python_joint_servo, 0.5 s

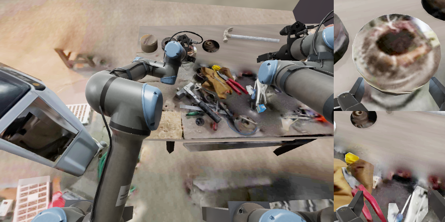R joints -93 -105 -109 -22 98 -11, 656 -457 204, 56 11 -82, 16 -99 -2, 88. L joints -108 -152 -63 -14 87 3, 856 -103 18, 61 -26 -75, -39 -92 0, 86. Camera 74 -7 778, 48 1 -88, 1 -100 -1
right.servo_j([-1.623, -1.826, -1.908, -0.385, 1.714, -0.185])
right.gripper.move(0.088)
left.servo_j([-1.877, -2.650, -1.099, -0.242, 1.515, 0.058])
left.gripper.move(0.086)

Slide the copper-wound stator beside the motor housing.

right.gripper.move(0.087)
left.servo_j([-1.878, -2.777, -0.849, -0.337, 1.524, 0.046])
left.gripper.move(0.085)
